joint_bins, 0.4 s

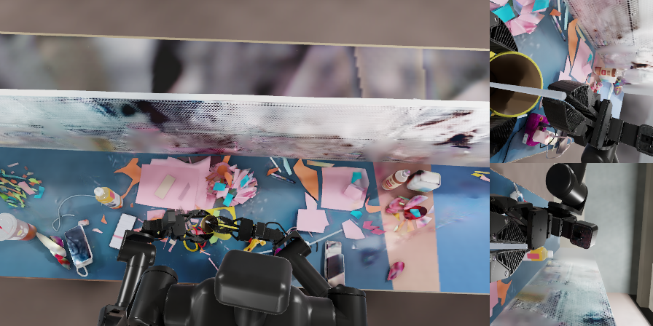R joints 0 -18 44 -88 -10 -21 41, 263 158 264, 11 99 4, 99 -11 4, 6. L joints 26 26 8 -103 7 -2 -73, 265 168 190, 21 -90 -38, -95 -28 14, 73. Camera 73 27 1489, 34 2 -94, 9 -100 1

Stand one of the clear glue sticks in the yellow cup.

122 127 136 145 124 114 124 51 128 128 128 128 128 128 128 171
